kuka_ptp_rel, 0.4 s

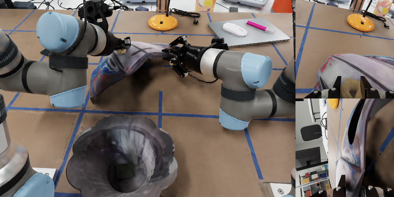R joints 99 -45 134 -245 -57 84, 506 -14 87, 67 66 -34, -33 -15 -93, 22. L joints -96 -116 -142 41 80 -12, 521 140 102, 77 -24 -58, -11 -96 25, 30. Camera -68 11 481, 68 5 -73, 6 -100 -1

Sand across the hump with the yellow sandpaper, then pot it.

R: GRIP(0.3)
L: PTP_REL {A1 -1.52, A2 0.88, A3 1.70, A4 -3.64, A5 1.76, A6 -0.45}
L: GRIP(0.7)
